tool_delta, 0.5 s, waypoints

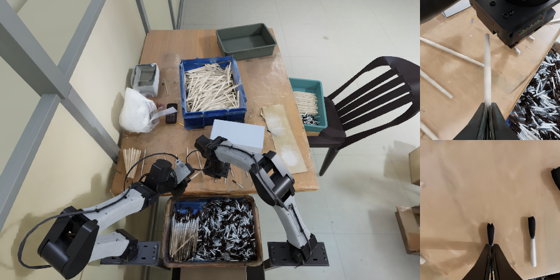R 16 938 405, 1 100 -2, 96 -2 -28, 4. L -105 871 360, 57 69 45, 63 -1 -78, 6. Camera 952, -1 84 54, 100 2 0

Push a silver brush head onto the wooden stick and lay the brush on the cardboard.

R521496423512506517496 L530491500505505498494
